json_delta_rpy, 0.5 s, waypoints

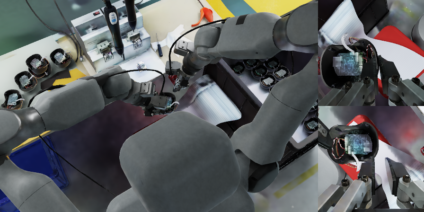R 396 -260 121, 18 21 -96, 76 -64 0, 18. L 348 -185 82, -16 -48 -86, -75 63 -21, 4. Camera -74 93 1089, 40 -24 -88, -51 -86 0

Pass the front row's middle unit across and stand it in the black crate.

{"right": {"position": {"x": 13.5, "y": 20.2, "z": -24.3}, "rotation": {"roll": 0.2, "pitch": 0.3, "yaw": 1.6}}, "left": {"position": {"x": 0.0, "y": 0.2, "z": 0.0}, "rotation": {"roll": 0.0, "pitch": 0.1, "yaw": 0.0}, "grip": 0.00}}
